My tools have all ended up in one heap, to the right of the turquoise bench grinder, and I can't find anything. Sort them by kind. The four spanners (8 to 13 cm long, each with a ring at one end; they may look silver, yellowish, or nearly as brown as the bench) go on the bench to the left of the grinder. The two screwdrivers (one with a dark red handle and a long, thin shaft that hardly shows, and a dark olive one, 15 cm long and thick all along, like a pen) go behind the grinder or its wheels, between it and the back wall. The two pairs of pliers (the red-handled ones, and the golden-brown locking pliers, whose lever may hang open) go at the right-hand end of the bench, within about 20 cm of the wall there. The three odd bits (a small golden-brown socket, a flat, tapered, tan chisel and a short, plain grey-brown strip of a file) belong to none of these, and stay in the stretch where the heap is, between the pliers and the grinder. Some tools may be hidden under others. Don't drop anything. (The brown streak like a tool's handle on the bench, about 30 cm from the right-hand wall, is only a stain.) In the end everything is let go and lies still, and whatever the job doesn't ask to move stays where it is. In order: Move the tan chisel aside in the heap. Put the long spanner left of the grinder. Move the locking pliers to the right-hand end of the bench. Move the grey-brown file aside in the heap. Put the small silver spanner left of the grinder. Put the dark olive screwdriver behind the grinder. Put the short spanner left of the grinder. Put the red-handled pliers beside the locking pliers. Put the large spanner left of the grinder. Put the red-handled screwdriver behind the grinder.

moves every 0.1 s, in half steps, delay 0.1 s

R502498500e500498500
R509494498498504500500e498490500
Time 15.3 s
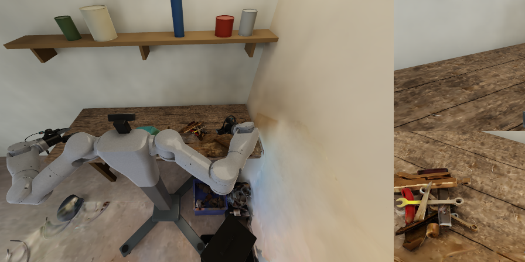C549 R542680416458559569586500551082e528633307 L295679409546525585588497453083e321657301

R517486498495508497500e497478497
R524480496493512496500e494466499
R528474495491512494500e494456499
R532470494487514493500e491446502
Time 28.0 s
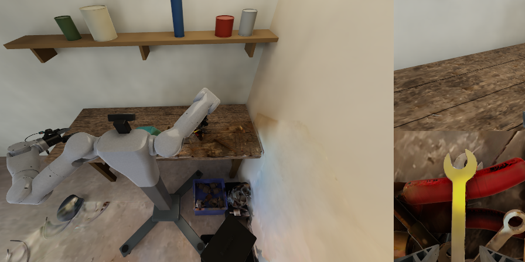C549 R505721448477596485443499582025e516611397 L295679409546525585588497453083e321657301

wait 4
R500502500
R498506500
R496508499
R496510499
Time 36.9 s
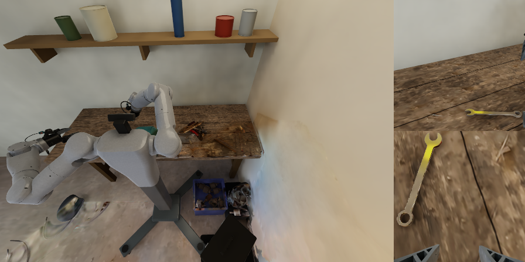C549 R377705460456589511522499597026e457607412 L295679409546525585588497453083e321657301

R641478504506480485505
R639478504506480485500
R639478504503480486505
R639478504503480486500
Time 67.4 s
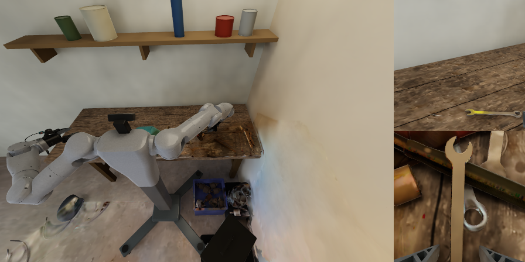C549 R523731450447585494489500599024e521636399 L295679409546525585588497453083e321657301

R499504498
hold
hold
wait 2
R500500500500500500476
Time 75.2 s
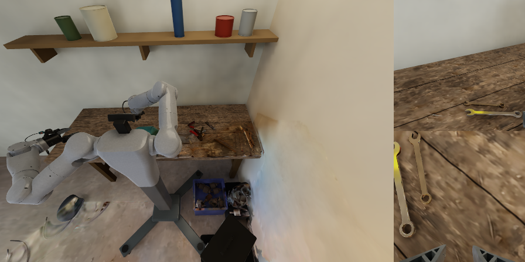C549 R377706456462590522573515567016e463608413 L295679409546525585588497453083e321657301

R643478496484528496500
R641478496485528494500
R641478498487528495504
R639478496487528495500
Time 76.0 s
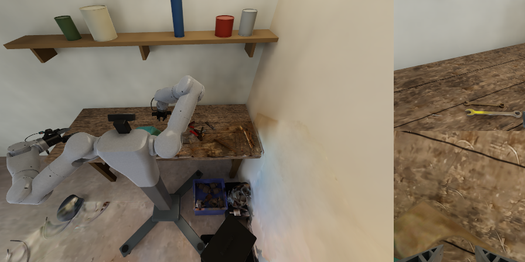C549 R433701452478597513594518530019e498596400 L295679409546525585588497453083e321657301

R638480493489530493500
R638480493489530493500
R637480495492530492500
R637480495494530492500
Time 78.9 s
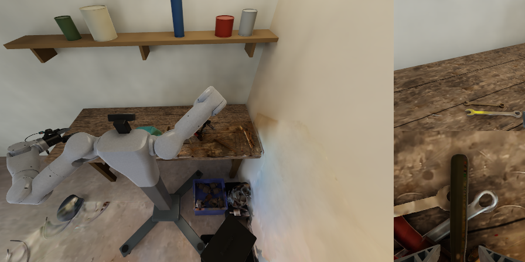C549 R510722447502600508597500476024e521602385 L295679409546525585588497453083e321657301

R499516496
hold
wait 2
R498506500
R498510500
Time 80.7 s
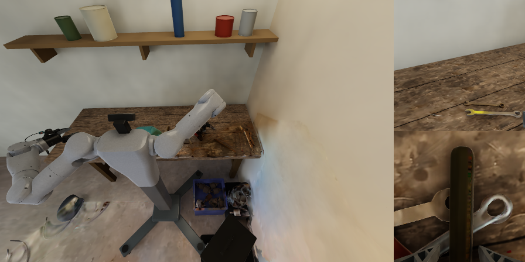C549 R510728447502600507597500476024e521608389 L295679409546525585588497453083e321657301

hold
hold
hold
R500500500500500500476
R500500500500500500476
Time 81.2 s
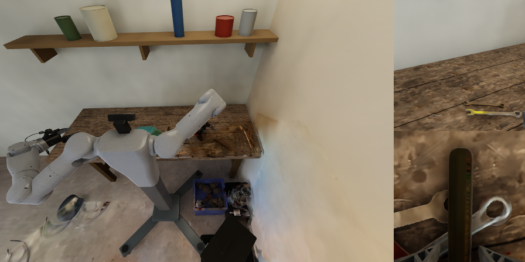C549 R510729447502600507597500476020e521608389 L295679409546525585588497453083e321657301

R498500500500500500485
R498500500500500500485
R500500500498500500485
R500484500
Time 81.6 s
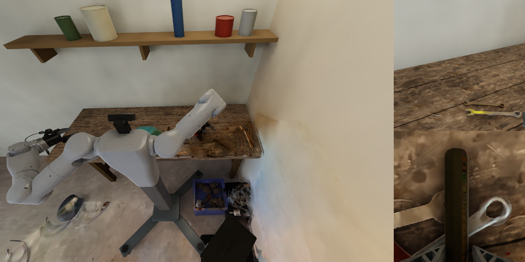C549 R510729447502600507597500476016e521607389 L295679409546525585588497453083e321657301

R500468500
R500442502
R502426500
R501410504
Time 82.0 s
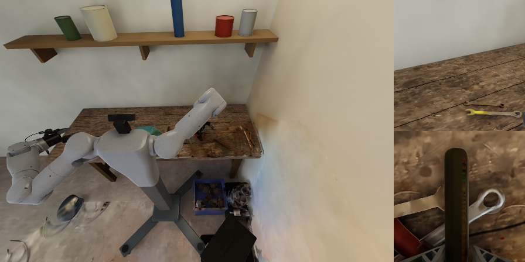C549 R510721446502600505597500476016e521604386 L295679409546525585588497453083e321657301

R500400506
R502410507
R502426507
R503460503
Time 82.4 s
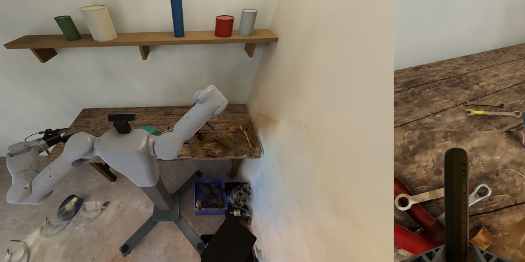C549 R510704447501600506597500476016e520596379 L295679409546525585588497453083e321657301

R503484503
R502498499
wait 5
R475500502500488502490
R451500508500478502490
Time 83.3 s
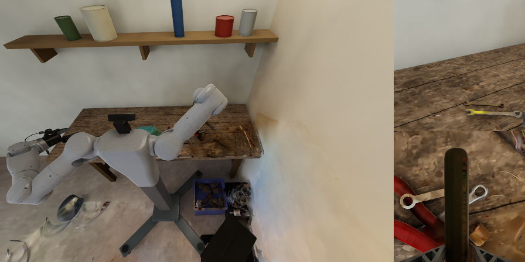C549 R509701447502600506598499479016e519594379 L295679409546525585588497453083e321657301

R412502515499466504490
R390504518499458504490
R374506518499450506490e450492553
R370506517497448505490e440492559
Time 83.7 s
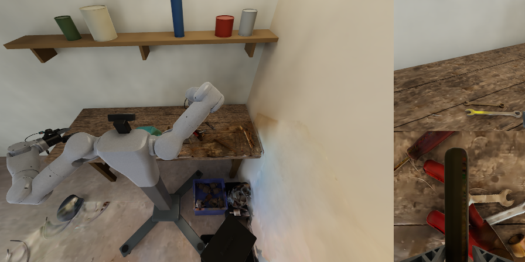C549 R489701451496600507600503507016e514594385 L295679409546525585588497453083e321657301

R372506518497444503490
R371508521501442504490
R369510521502440507490
R370512519502436509490e432512557
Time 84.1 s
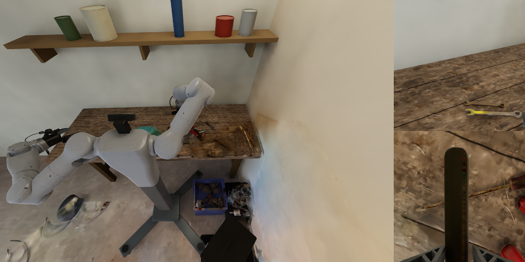C549 R464701455492600504588505547016e504596396 L295679409546525585588497453083e321657301

R376514517502434509490e425508551
R389514516505434505490
R396514513506434508490
R403516511506436510490e434514535
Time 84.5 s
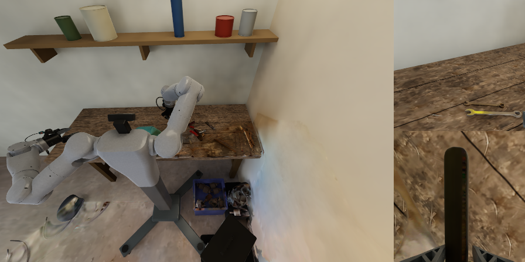C549 R444703458485599502561507579016e494598404 L295679409546525585588497453083e321657301

R400520512506438510490e426516533
R400524514509438506490
R392540510510438509490
R388550509510438511490
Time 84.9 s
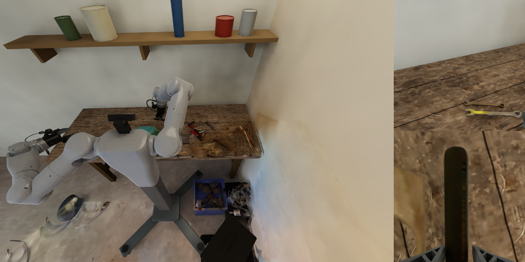C549 R421708462477597500514503599016e479605411 L295679409546525585588497453083e321657301

R415576502504460507490
R442596500501482502490
R472592495
R485574494
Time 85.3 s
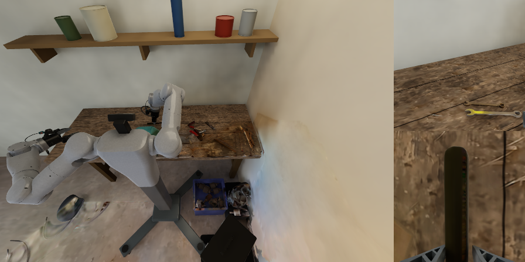C549 R409721463474597499495500600016e469614416 L295679409546525585588497453083e321657301

R495550497
R499538498e479516503
R500520500500500500514e484504500
R501508502502500499512
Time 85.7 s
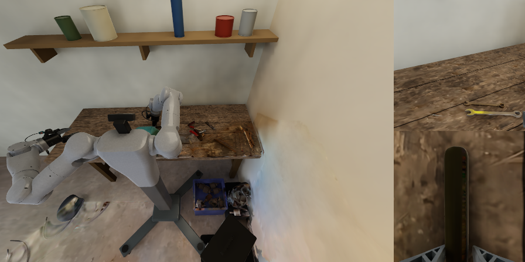C549 R408731462475597498495501600017e466620418 L295679409546525585588497453083e321657301

R500500502502500500510
hold
hold
hold
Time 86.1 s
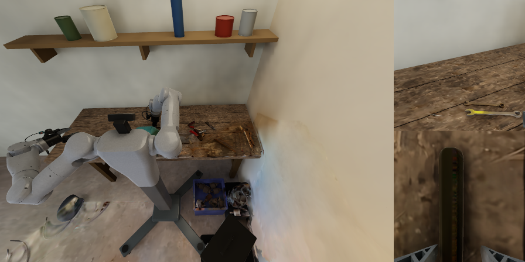C549 R408731462475597499495500600027e465619418 L295679409546525585588497453083e321657301

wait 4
R502474499
R504448499
R507410504501502504500
R511388505500502508500
R554398505501504511500
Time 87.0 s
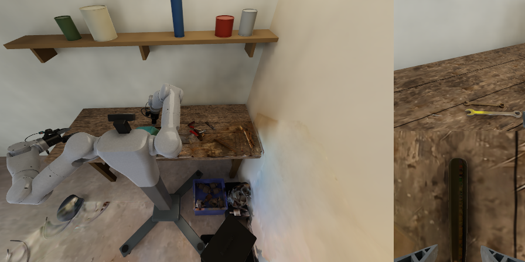C549 R409719461473596498495501600027e470612416 L295679409546525585588497453083e321657301

R592420502503504513500
R627458496500504510500
R635480495500506508500e592472463
R638494491500506508500e588482462
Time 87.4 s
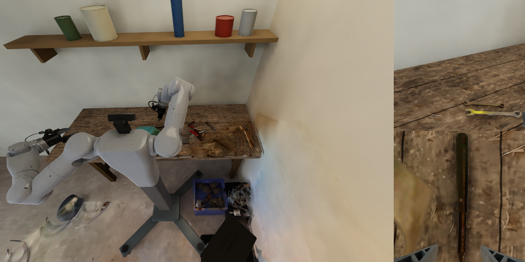C549 R430706461465594499496500600027e487602408 L295679409546525585588497453083e321657301

R638496491500504510500
R638496493500506510500
R638498493500506510500
R634498490500506510500
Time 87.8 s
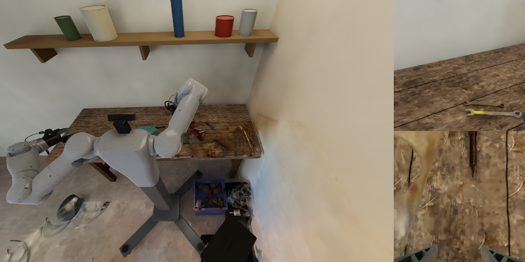C549 R453706459459591499496499600027e502601402 L295679409546525585588497453083e321657301

R636498493500506510500
R637498495500506510500
R639498496500506508500
R639500496500506508496
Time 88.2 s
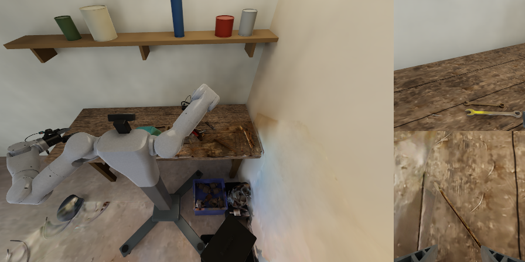C549 R479705456453588499497500600027e515605394 L295679409546525585588497453083e321657301

R637500495500506508500
R638504491500508508500
R636504491500508508500
R613506491498506508500
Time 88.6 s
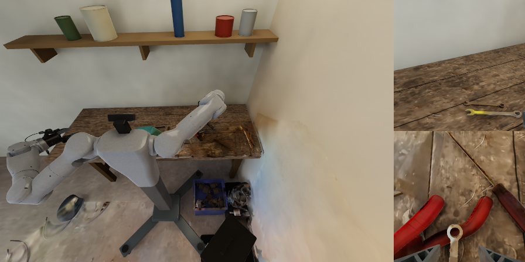C549 R509704454446584500499500600024e523614390 L295679409546525585588497453083e321657301

R592508496499504506500
R550508498
R521508499
hold
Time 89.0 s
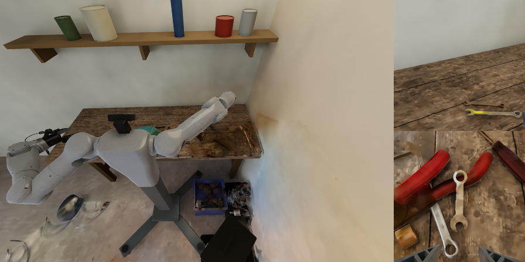C549 R520705454444583500501500600024e525620391 L295679409546525585588497453083e321657301

hold
hold
R492518500
R482536500499500504500
R468560494499500506500
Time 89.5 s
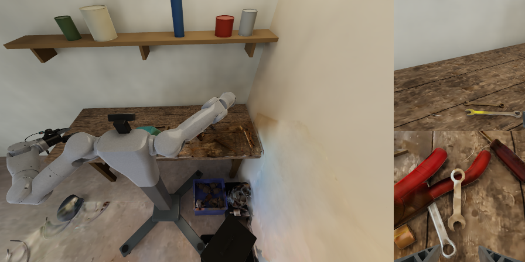C549 R519708454443582501501500600024e525622391 L295679409546525585588497453083e321657301

R462576497498502508500
R458574494498500508500
R461570492499498506500
R462558495
